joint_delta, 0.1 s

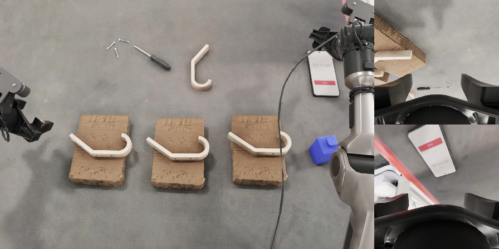R joints -5 142 -142 -14 61 23, 610 -398 164, 53 -23 -82, 42 91 2, 85. L joints 20 103 -72 -36 49 77, 417 348 142, 49 -31 -82, 59 81 5, 86. Camera 15 -15 868, 47 0 -88, 1 -100 0

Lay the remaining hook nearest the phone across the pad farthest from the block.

R500500500500500500501 L565499505381436489501
